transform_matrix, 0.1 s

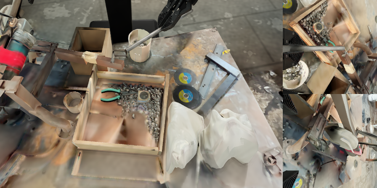R 274 -329 243, 79 23 -56, 28 -96 2, 108. L 327 200 224, 43 -56 -71, -78 -62 1, 15. Camera 861 120 747, -45 1 -89, 1 100 0
right matrix: 0.537 0.283 0.795 0.274 0.172 -0.959 0.225 -0.329 0.826 0.016 -0.563 0.243; gripper: 0.108
left matrix: 0.445 -0.784 0.433 0.327 -0.549 -0.621 -0.560 0.200 0.708 0.011 -0.706 0.224; gripper: 0.015

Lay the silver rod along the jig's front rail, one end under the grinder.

left matrix: 0.324 -0.888 0.327 0.361 -0.628 -0.460 -0.627 0.155 0.707 -0.002 -0.707 0.235; gripper: 0.000
